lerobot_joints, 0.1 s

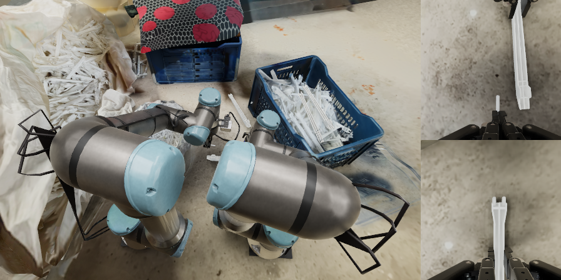R joints 74 -97 148 -139 -81 -106, 321 -149 23, 0 17 -99, -100 0 0, 15. L joints -105 -94 -129 -47 92 -100, 367 10 62, 0 3 -100, -100 9 0, 3. Camera -156 -32 953, 52 3 -85, 7 -100 0
{"right_j1.pos": 74.3, "right_j2.pos": -97.1, "right_j3.pos": 148.1, "right_j4.pos": -138.7, "right_j5.pos": -80.9, "right_j6.pos": -105.7, "right_grip.pos": 17, "left_j1.pos": -105.0, "left_j2.pos": -93.7, "left_j3.pos": -129.2, "left_j4.pos": -47.1, "left_j5.pos": 91.5, "left_j6.pos": -100.0, "left_grip.pos": 3}

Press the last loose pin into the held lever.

{"right_j1.pos": 74.3, "right_j2.pos": -97.1, "right_j3.pos": 148.1, "right_j4.pos": -138.7, "right_j5.pos": -80.9, "right_j6.pos": -105.7, "right_grip.pos": 0, "left_j1.pos": -107.4, "left_j2.pos": -89.7, "left_j3.pos": -135.4, "left_j4.pos": -45.2, "left_j5.pos": 91.5, "left_j6.pos": -109.0, "left_grip.pos": 0}
